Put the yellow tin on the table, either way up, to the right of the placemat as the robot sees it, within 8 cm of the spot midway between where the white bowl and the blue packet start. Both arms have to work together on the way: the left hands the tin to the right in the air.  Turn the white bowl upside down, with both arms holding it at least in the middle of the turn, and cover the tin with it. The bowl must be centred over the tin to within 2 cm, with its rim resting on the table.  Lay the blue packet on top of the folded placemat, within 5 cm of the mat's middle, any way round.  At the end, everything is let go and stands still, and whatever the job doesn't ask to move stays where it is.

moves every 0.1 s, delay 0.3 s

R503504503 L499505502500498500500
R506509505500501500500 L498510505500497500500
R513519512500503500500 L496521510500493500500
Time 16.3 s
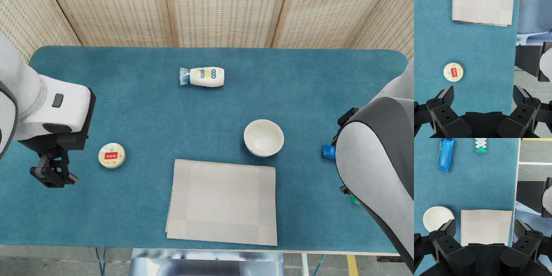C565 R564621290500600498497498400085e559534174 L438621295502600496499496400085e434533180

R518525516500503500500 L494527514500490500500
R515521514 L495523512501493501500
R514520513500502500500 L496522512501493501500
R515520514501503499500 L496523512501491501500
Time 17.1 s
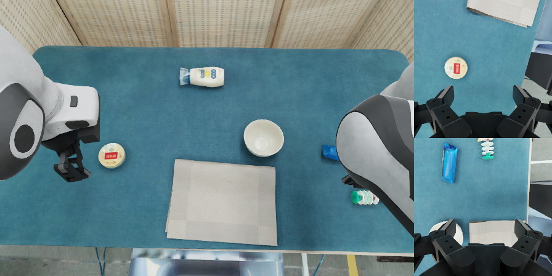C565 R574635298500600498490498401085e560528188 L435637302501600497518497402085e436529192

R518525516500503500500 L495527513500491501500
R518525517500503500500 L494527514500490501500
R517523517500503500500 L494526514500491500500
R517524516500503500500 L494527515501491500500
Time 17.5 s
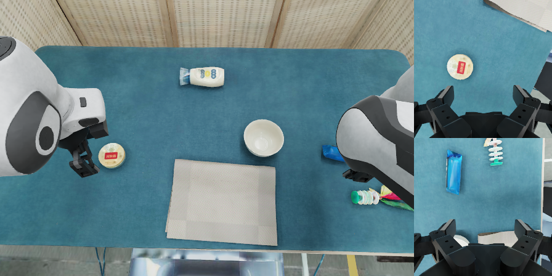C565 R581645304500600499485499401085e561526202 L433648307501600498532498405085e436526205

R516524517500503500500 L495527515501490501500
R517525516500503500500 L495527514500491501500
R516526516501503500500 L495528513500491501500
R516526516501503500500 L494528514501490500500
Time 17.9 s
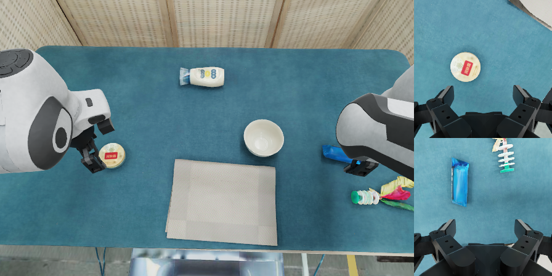C565 R589655310500600499480499402085e564526216 L430659313501600499545498411085e435526219

R515525515500503500500 L494527512501491501500
R509514509 L497516507500495500500
R505511507 L498511506500496500500
R504511505501501501500 L498511505500495500500
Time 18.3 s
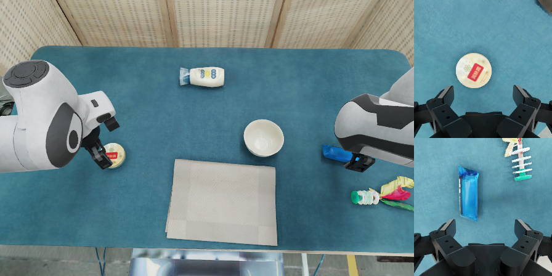C565 R596666316500600500475500403085e566529230 L428670318501600500557499418085e434528233

R506517506 L498517505500495501500
R507515506500501500500 L498515505500496501500
R504509505 L499510504500497500500
R503506504500501500500 L499507503500498500500
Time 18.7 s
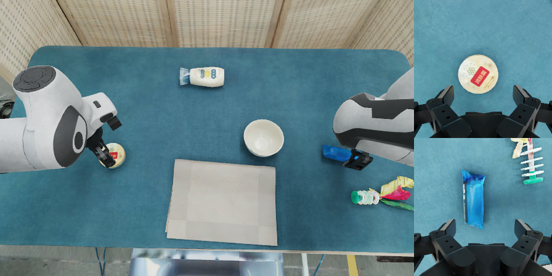C565 R598671319500600500473500404085e568531237 L428676320501600500563499422085e433530240

R502505502 L500505502
R502505502 L499505502500498500500
R501506503500501500500 L499505502
R502507503 L499508502500498500500
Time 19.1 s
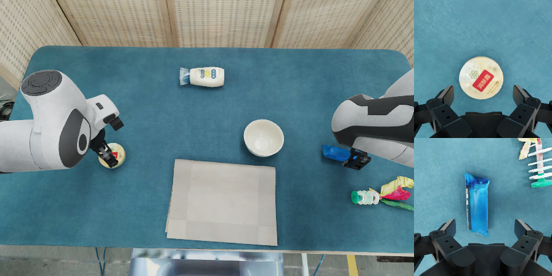C565 R600675320500600500472500404085e569533242 L427680321500600500566500425085e432531245

R502508503 L500509502501498500500
R501504502 L500505502
R500501502
hold
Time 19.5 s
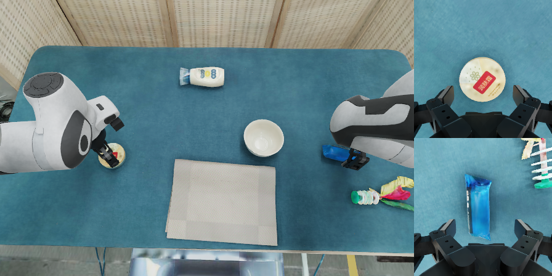C565 R601678321500600500471500404085e569534244 L427682321500600500568500426085e432532247

hold
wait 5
R502503500500500500487 L501502501
R504504501500499500487 L501504501
R507508502501497500490 L502508502
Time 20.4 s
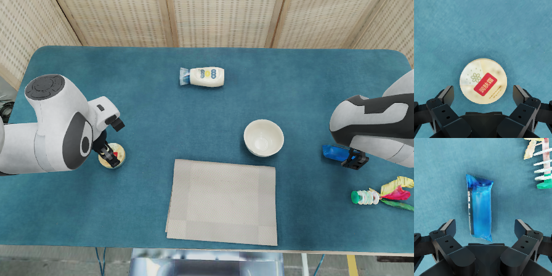C565 R601678321500600500471500404085e570535245 L427683322500600500568500427085e432533248

R508511503501497500500 L502511502
R506515502 L501512502
R502515502 L500511501
R499512502 L499509501
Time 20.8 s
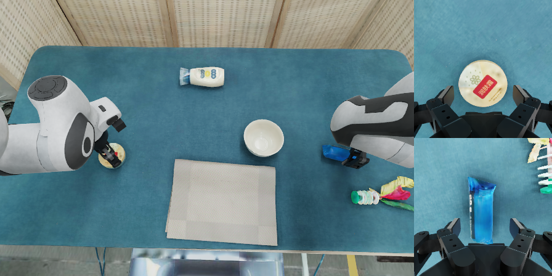C565 R603680322500600500474500404072e570536247 L428685322500600500568500427085e432534250

R500509500 L499508501
R501506500 L500505501
R501506500 L500505500
R500506501 L500505500
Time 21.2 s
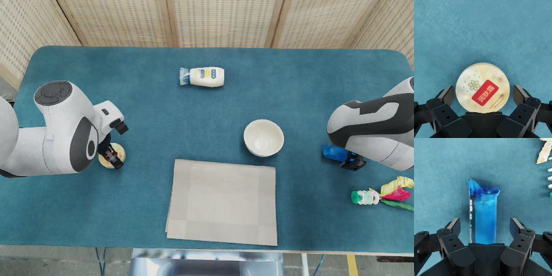C565 R604686322500600500474500403072e572538251 L428689322500600500568500427085e432536254

R500507501 L500506500
R500507501 L499506501
R500504501500499500460 L500503501
R500501500500499500460
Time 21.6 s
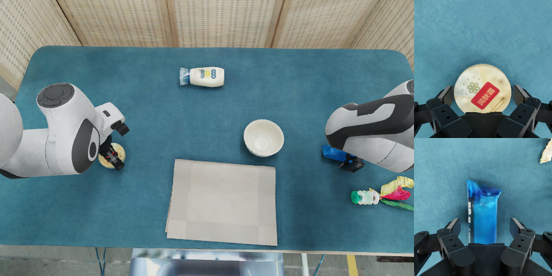C565 R604689322500600500474500403072e572540253 L428691322500600500568500427085e432537255

R501499500500500500460 L500500500500500500460
R500499500500500500460 L500500500500500500460
R500499500500500500460 L500500500500500500460
R500499500500500500460 L500500500500500500460
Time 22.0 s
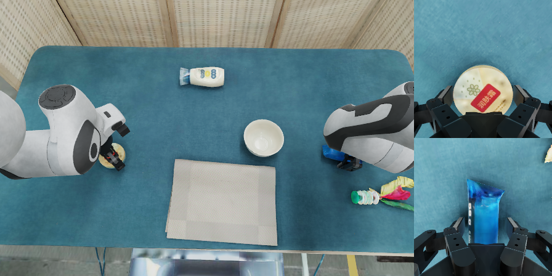C565 R604690322500600500475500403055e573541254 L428692322500600500568500427083e431537257

R500500499500500500466 L500501500500500500460
R500500499500500500469 L500501500500500500460
R500500499500500500469
R500500499500500500469
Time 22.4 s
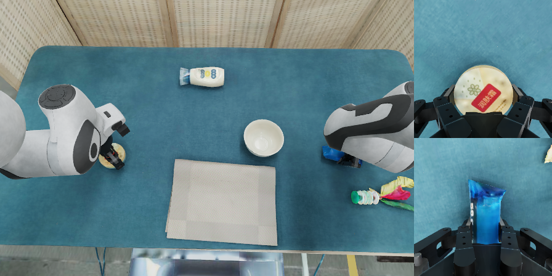C565 R604690322500600500475500403031e573541254 L428692322500600500568500427073e431537257

R500494499 L500495500
R500488499 L500490500
R500470500 L502479500499499499490
R500459500 L505472500498499497490
R492458496 L511474500497497493490
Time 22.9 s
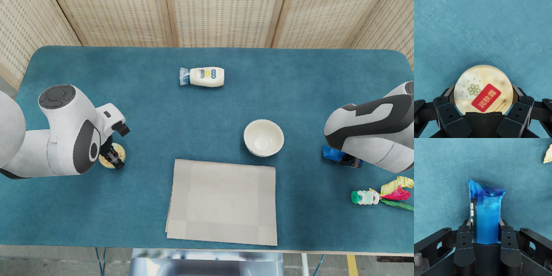C565 R604689322500600500475500403031e573540253 L428691322500600500568500427073e432537256

R485466493 L515480502496496490490
R488483494 L511490502497498492490
R483492493500499499490 L511491503497498493490
R475497490500498499490 L513490501497497491490
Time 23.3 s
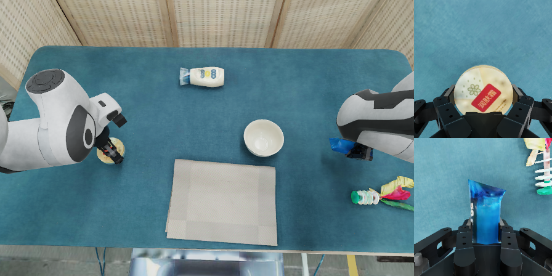C565 R602674322499600500475500403031e570533242 L431682323506600497571493430073e432533249

R469497489 L514489502497497491490
R469496489501498500490 L512488503497497491490
R473498488 L513490501496497491490
R469499488500498500490 L515489503497497490490
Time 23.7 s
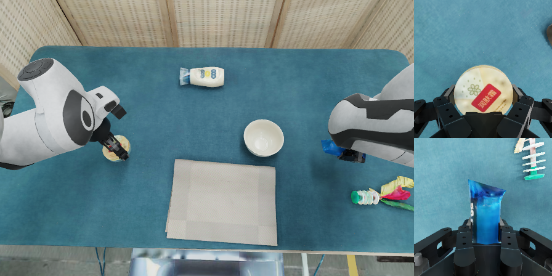C565 R593670318500600500477500403031e567530236 L436679323518598492572481434073e432533248

R466498488 L514489504497497491490
R468499488500498499490 L514490503497497491490
R469499488 L514490503497497491490
R468499488501498499490 L514490503497496490490
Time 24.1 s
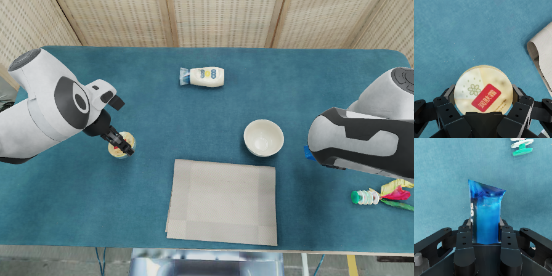C565 R580670314499600500480499402031e564528230 L441675324530595488573469439073e431533247

R467498488 L514490502496496490490
R468499488501499500490 L514490503497497490490
R468499488500498500490 L514490504497497491490
R468499489 L515489504497497491490
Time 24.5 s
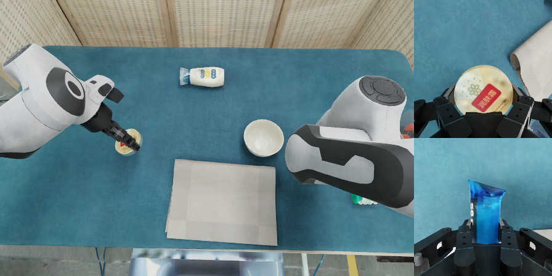C565 R567669309500600500483500401031e561527225 L447671324543589485571457445073e430533248

R467498489500499500490 L514489503497497491490
R466498488501498500490 L514489503497496490490
R467499487 L514490503497496490490
R467499488500499500490 L513490504497497491490
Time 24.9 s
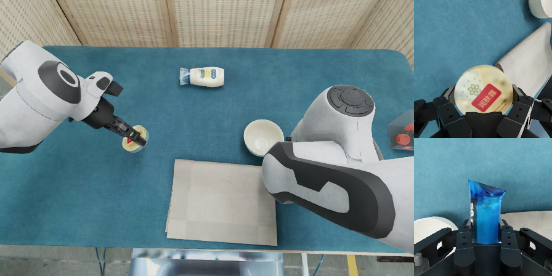C565 R553669304500600500485500401031e559526221 L453667325554582483568445451073e429534250

R467499488500498500490 L514489504497497491490
R466498489 L514488503496496490490
R467498488500499500490 L514489503496496490490
R468502488500498500490 L514489504497497490490
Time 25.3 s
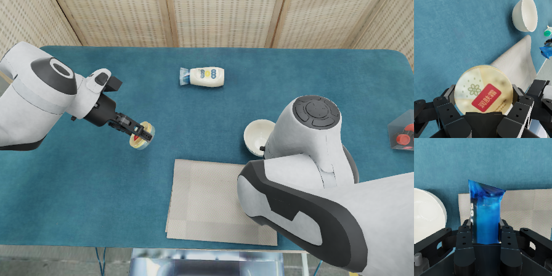C565 R539669299500600500488500401031e556526218 L459663326565573482562434458073e428535251

R468505488500498500490 L516488504497496490490
R472506490 L513489503497497491490
R476515493501498500490 L513489503497496491490
R480523495 L516487505496496489490
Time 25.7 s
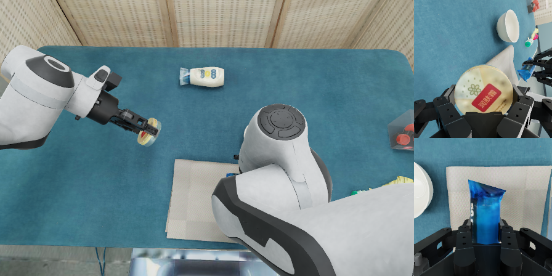C565 R526669295500600500492500400031e554526217 L465659327576563481555424466073e427536254

R484523496500498500490 L514490503497496491490
R486523497 L514489504497496491490
R488524499501499500490 L516486504496495488490
R490526498 L521483504495495486490
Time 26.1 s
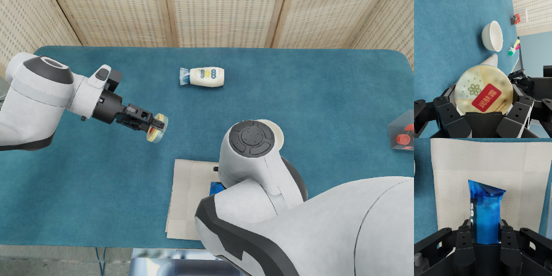C565 R517676291500600500494500400031e551527224 L471655328584551482546415474073e425537255

R494521499 L520485505495495486490
R499507503 L520484506495494487490
R499502502 L520483505495494486490
R498501500 L519484504495494487490
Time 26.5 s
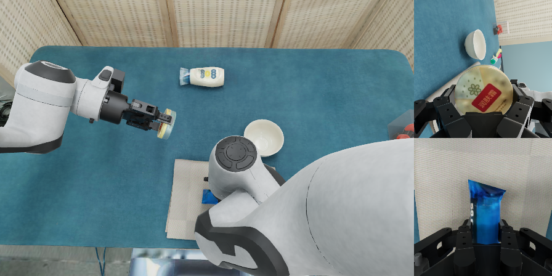C565 R513686290500600500496500400031e548531235 L478650329592535485532407483073e424539258

L520484504495494486490
R499500501500499500535 L518485505496495488490
R499500501500499500535 L517486504496495488490
R499496501500500500535 L511490503497496492490
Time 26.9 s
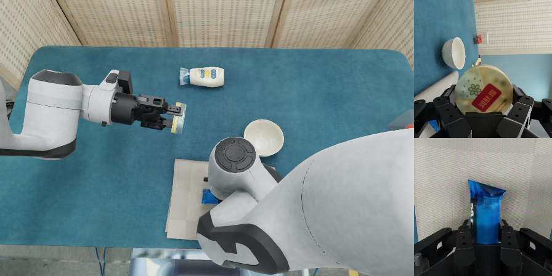C565 R512687290500600500496500400031e548532237 L486644330598516491515401494073e423541261

R500492501500500500526 L506493502498497494490
R499480501500500501518 L502495501
R499473502500500503510 L501497501
R498471505500500508500
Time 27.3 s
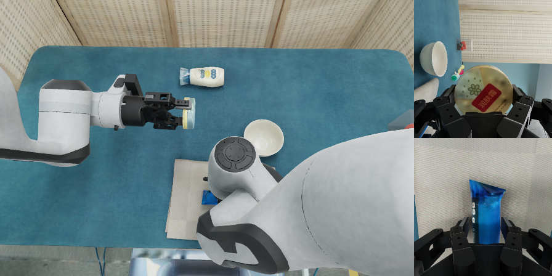C565 R512687290500600500496500400051e548531236 L492640331600502496502400500073e422543263

R496476509499500512500 L500498501
R495482514499500517520 L500498501
R493483517499499519520 L500498501
R492483518500499521517
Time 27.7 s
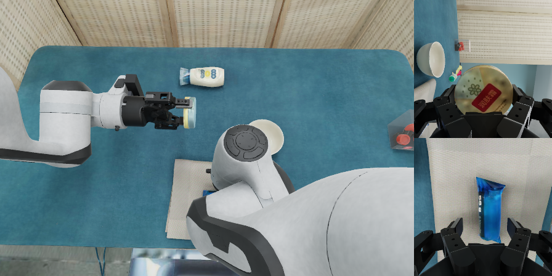C565 R512676293493600501496501400065e550528226 L493639331600500497500400501073e422543263

R491483517500500521508
R491483517501500521500
R492484517500499520500
R493484519500500520500
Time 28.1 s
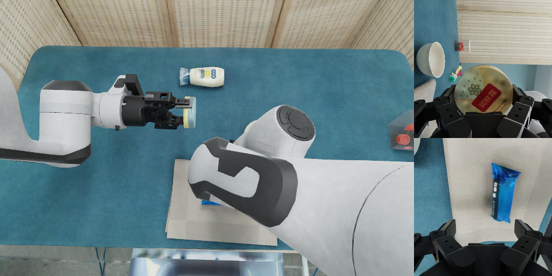C565 R509669300467594501496500400085e552527224 L493639332600500497500400501073e422543263

R493484520500500520500
R493484519501500520500
R493484518500500520500
R493484519500500520500
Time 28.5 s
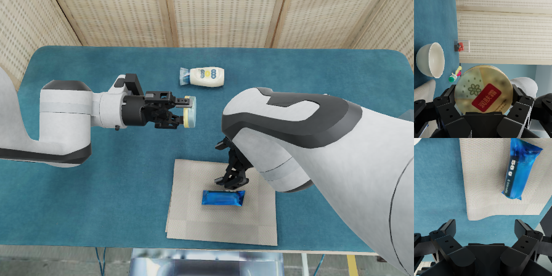C565 R506662307441581502496499400085e554528226 L493639332600500497500400501073e422543263

R493484519501499520500
R493484519501500519500
R494483519500500519500
R494483519500500519500
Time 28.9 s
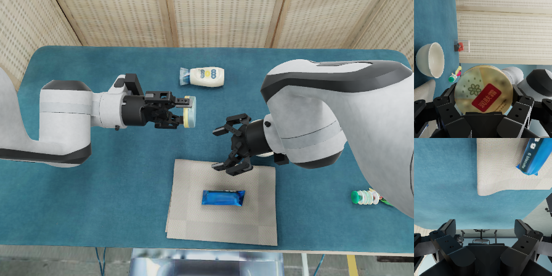C565 R504655314420561503496499400085e556529233 L493639332600500497500400501073e422543263

R494484520500500520500
R494486518501500519500
R495487515501500516500
R497489512500500512500
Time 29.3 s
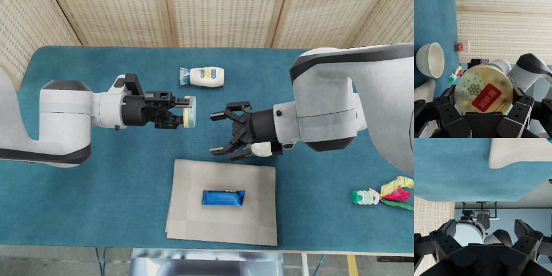C565 R501648322407536503496499400085e559533243 L493639332600500497500400501073e422543263

R497490509500500509500
R497493508500500508500
R497495507500500507500
R498495506500500506500
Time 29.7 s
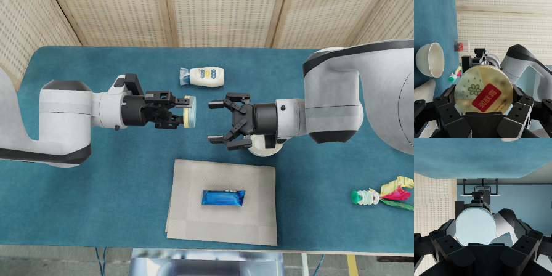C565 R500643328401516503496500400085e561538252 L493639332600500497500400501073e422543263

R498495506500500506500
R498494506501500506500
R498496506501500506500
R499498504500500503500
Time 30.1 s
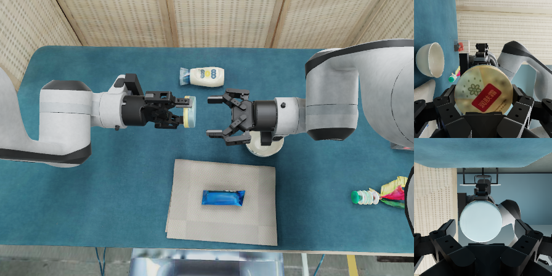C565 R499640330400506503496499400085e562541256 L493639332600500497500400501073e422543263

R499499502
hold
hold
hold
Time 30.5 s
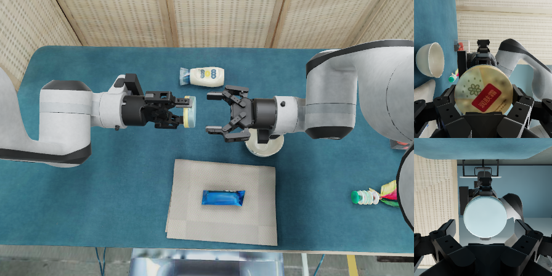C565 R499639332400500503497500400085e563542259 L493639332600500497500400501073e422543263

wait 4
R495499500
R490499500
R485499500
R485500500
R487500500
R491500500
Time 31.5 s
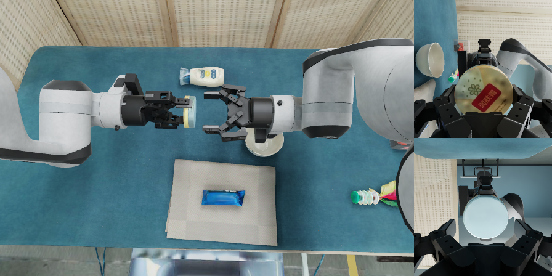C565 R496639332400500503497500400085e562542258 L493639332600500497500400501073e422543263

R493500500
R494500501
R493500501
R492501500
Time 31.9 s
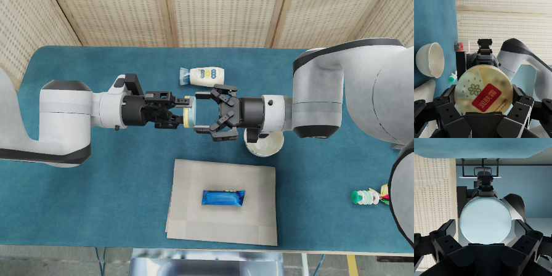C565 R491639332400500503497500400085e561542258 L493639332600500497500400501073e422543263

R493501500
R496501500
hold
R500501501500500500460
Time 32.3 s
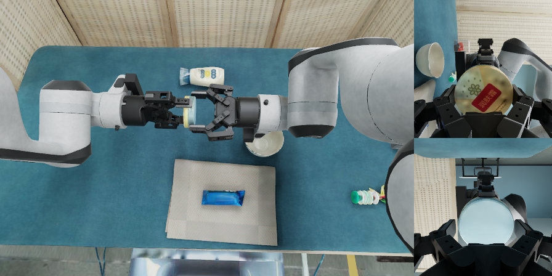C565 R489639332400500503497500400085e560542258 L493639332600500497500400501073e422543263

R500501500500500500460
R500501500500500500460
R500500500500500500460
R500500501500500500460
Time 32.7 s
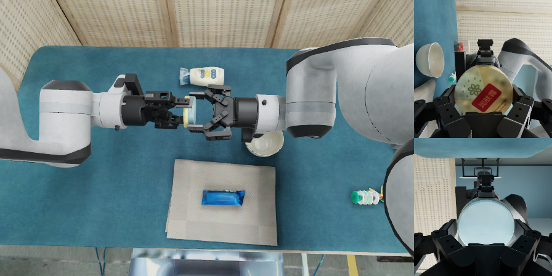C565 R488639332400500503497500400078e560542259 L493639332600500497500400501073e422543263

R500500501500500500460
L500500499500501500514
L500500499500501500512
R506500500 L500500499500501500512
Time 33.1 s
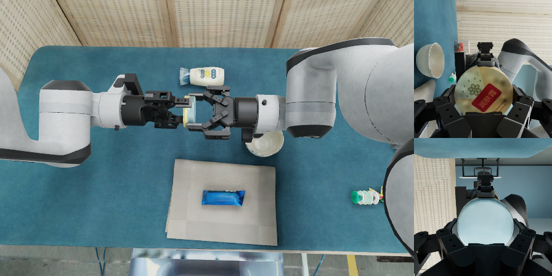C565 R488639332400500503497500400073e560542259 L493639332600500497500400501073e422543263

R512500500 L499501501500500501506
R525502498500500498490 L499502502
R534504498500500495490
R525502497500500496490
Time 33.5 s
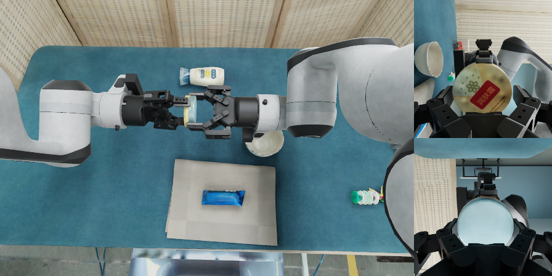C565 R489639333400501504496500400073e560542258 L493639331600500496500400500085e422543263

R522505497500499492490 L501503501500500502500
R524511496500499487490 L504504501500500504500
R524508498500500488490 L504503501500500503500
R525505497500500489490 L508505501500499507500
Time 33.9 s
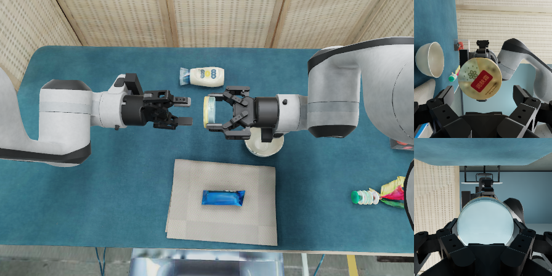C565 R501641332400507504496500400073e563541256 L493639331600500496500400500085e422542263

R526513495499499486490 L511510502500499511500
R523510497500499488490 L512507501500500510500
R523506497500499489490 L514507501500500510500
R526512496499500486490 L512513502500499513500
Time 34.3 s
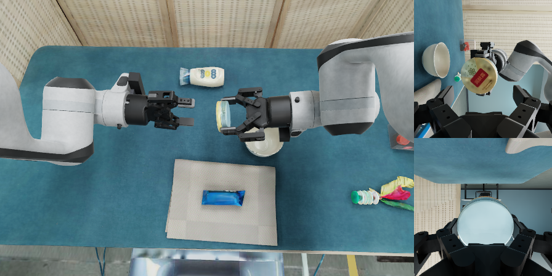C565 R511645332403525504496500400073e563538252 L495641332600509497509400500085e424541261

R523510497500500488490 L512510501500499511500
R523506496500499489490 L515507501500500511460
R527512497499499486490 L512512502499499513460
R524510498500500488490 L510510501499500511464
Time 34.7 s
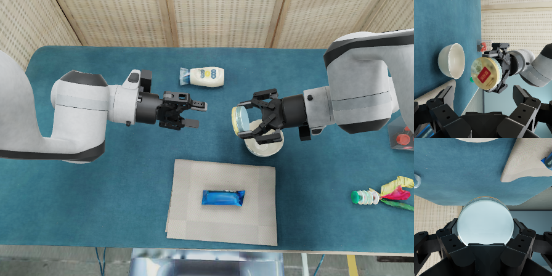C565 R522650331410543504496500400073e564535248 L501645332597525497525403499085e430538258

R522507497500500489490 L515507500500500511473
R527512495500499485490 L512512502500499513483
R523510497500499488490 L511510501500499511493
R522507497499500490490 L514508501500500511500
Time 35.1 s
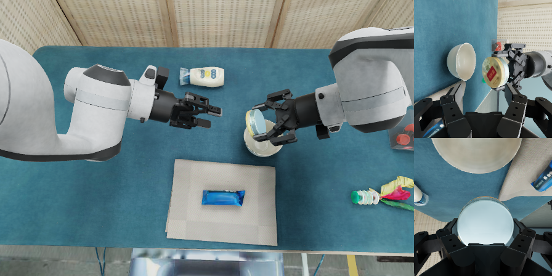C565 R532653330418557503496500400073e564534244 L506649332592540496540408499057e435536254

R528512497499500486490 L510511503500500513500
R524510497500500488490 L511510502500500511500
R521507496500500489490 L516508501500500510500
R528511496500499485490 L511512503500499513500
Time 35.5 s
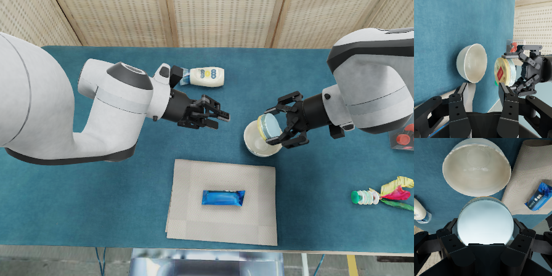C565 R542658330430571503496500400073e564533242 L511653332583555497555417498045e439535252

R525510497499499487490 L510510503500500511500
R521508497499500489490 L515509502500500511500
R528511497500500486490 L511513503499500513500
R525510497500500488490 L510510503500499511500
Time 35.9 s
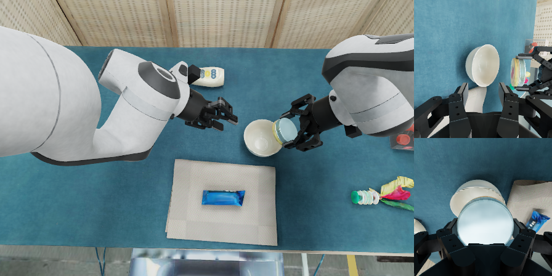C565 R553663329445584502496500400073e564532241 L516657332573569498568427497045e443535252

R521511496499499488490 L515510502500499511500
R526514498500499485490 L510514503500500515500
R520512498500500488490 L510510503499500511500
R512517497499500489490 L512510503500499510500
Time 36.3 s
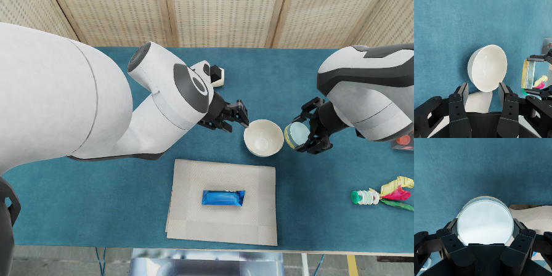C565 R563666328460592502496500400073e563532241 L522660333561579498579439497045e447537253

R511520499499500487490 L504513503500500511500
R510522499500500487490 L508513502500500512500
R505519497500500491490 L510510502500499509500
R505512499500500493490 L501509503500499507500
